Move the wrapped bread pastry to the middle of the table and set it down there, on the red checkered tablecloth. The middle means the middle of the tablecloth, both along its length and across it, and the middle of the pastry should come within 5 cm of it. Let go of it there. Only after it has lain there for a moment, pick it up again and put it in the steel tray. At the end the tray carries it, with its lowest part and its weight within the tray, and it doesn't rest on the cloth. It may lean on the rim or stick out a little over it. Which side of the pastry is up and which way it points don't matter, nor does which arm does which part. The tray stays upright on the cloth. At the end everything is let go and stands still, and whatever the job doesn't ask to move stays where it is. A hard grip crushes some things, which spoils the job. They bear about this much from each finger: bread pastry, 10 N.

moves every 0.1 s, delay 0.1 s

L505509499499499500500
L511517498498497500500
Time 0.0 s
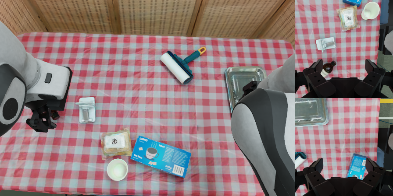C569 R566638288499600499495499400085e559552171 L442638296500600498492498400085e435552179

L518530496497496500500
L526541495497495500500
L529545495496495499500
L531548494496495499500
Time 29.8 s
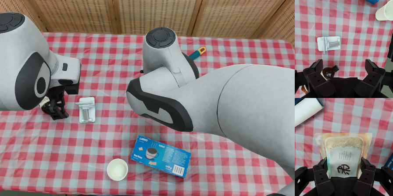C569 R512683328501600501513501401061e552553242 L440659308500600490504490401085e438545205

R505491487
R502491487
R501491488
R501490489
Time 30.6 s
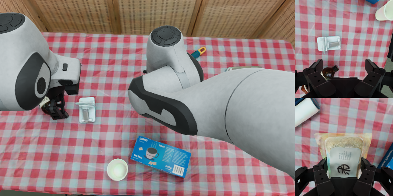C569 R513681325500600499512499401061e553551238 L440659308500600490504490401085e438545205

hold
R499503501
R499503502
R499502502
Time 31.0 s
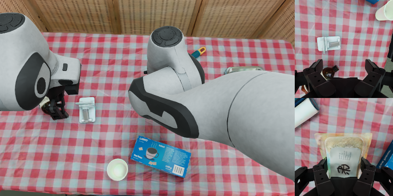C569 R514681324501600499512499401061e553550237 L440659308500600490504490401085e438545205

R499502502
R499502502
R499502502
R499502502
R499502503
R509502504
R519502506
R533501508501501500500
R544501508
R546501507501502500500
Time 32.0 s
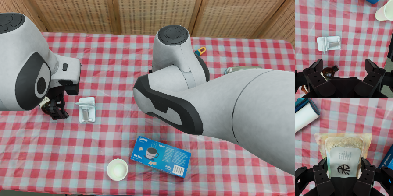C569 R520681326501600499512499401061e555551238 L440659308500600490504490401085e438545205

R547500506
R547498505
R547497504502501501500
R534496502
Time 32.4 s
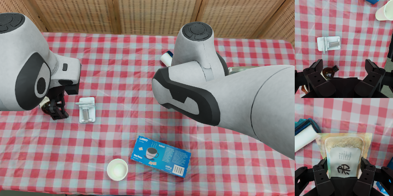C569 R535683329500600497510497401061e558551238 L440659308500600490504490401085e438545205

R535495502
R536495502503501500500
R542495503
R534495502
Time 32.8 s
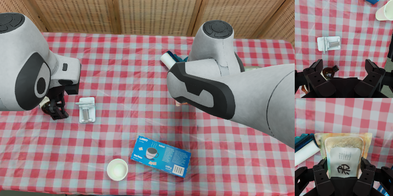C569 R546683330500600498510498400061e560551238 L440659308500600490504490401085e438545205

R536495502
R538495502502501500500
R543495503
R533495503
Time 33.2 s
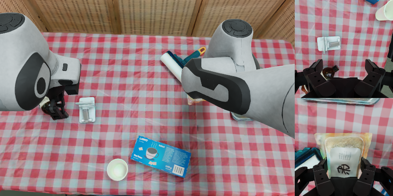C569 R557683331500600498509498400061e562550238 L440659308500600490504490401085e438545205

R535495504502501500500
R536495506
R542495508502501500500
R533496508
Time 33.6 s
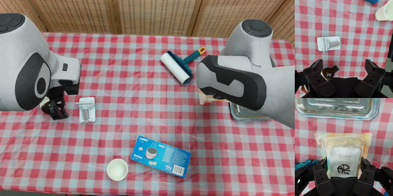C569 R569683332500600498508498400061e565551238 L440659308500600490504490401085e438545205

R536497509
R537498510501501500500
R542499512
R533500511
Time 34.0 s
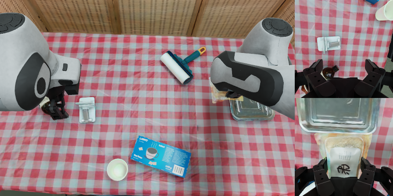C569 R580682333500600499507499400061e567551238 L440659308500600490504490401085e438545205

R535502511500501500500
R537502511
R542502512500501500500
R534502510
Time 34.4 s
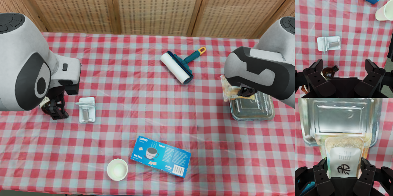C569 R591682334500600500506500400061e570552240 L440659308500600490504490401085e438545205

R536506510
R536510510499501500500
R541514511
R532512510
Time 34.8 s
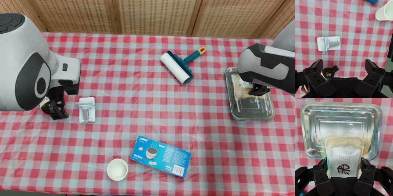C569 R602684336500600500505500400061e574554244 L440659308500600490504490401085e438545205

R529521510500501500500
R525529511500502500500
R521531511
R516537511
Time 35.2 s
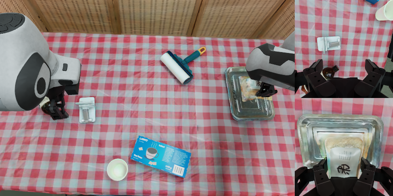C569 R610691336500600499503499400061e577558249 L440659308500600490504490401085e438545205

R511541510
R507539510
R504536509
R504526509
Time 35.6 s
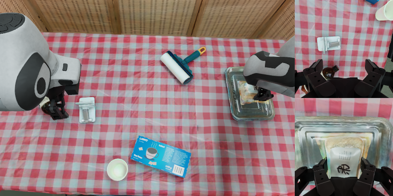C569 R612702336499600498503498400061e580563255 L440659308500600490504490401085e438545205

R504517509
R504509509
R504504509
R504501509
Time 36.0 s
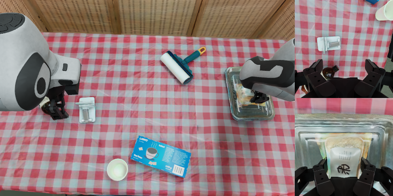C569 R612707336499600498503498400061e581565258 L440659308500600490504490401085e438545205

R503501508
R503501507
R503501507
R503502507502500499524
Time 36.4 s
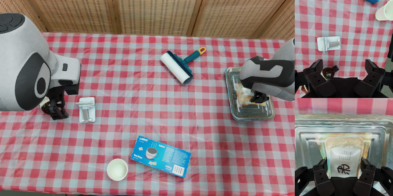C569 R612707337499600498503498400061e582566258 L440659308500600490504490401085e438545205

R503502507502500499524
R502502506501500499521
R502502504500500500512
R501493502
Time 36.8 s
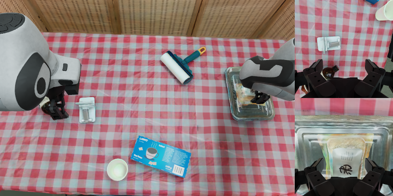C569 R613707338500600500503500400085e582566258 L440659308500600490504490401085e438545205

R500483500
R499466499
R498450496
R497432494
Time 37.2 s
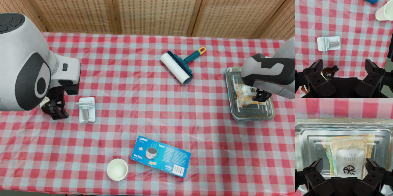C569 R614703341500600501503501400085e581564256 L440659308500600490504490401085e438545205

R496421492
R495430490
R494445488
R494467487
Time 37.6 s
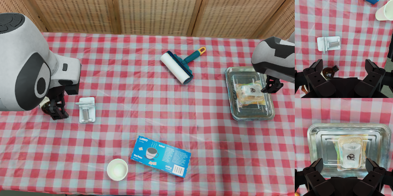C569 R614684342500600502503502400085e578558249 L440659308500600490504490401085e438545205

R494485486
R495495486
R495498487
R495498487
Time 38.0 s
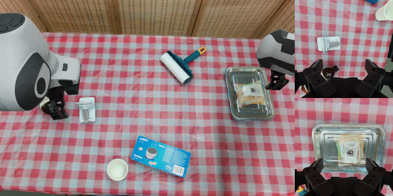C569 R614680342500600502503502400085e577556247 L440659308500600490504490401085e438545205

R495498488
R496497489
R497496491
R498495494
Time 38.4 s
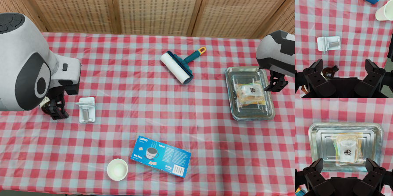C569 R613681339499600499503499400085e577556246 L440659308500600490504490401085e438545205

R499496496
R499497498
hold
hold
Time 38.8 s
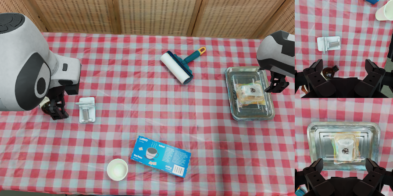C569 R612679338500600499503499400085e576555245 L440659308500600490504490401085e438545205

R501502501
R501502502
R501502502
R501502502
R501502502
R501502502
R501502502
R501502502
R501502502
R501501502
R501501502
R501501503
R501500503
R501500503
R501500503
R501500502
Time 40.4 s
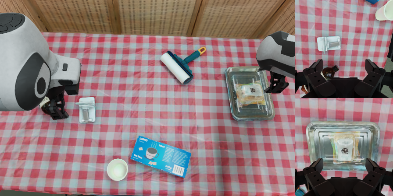C569 R612680338499600499503499400085e576555245 L440659308500600490504490401085e438545205

hold
hold
hold
hold
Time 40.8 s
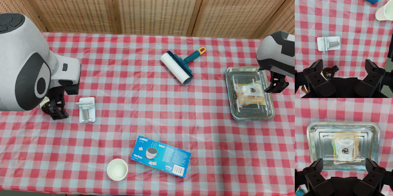C569 R612680338499600499503499400085e576555245 L440659308500600490504490401085e438545205

done
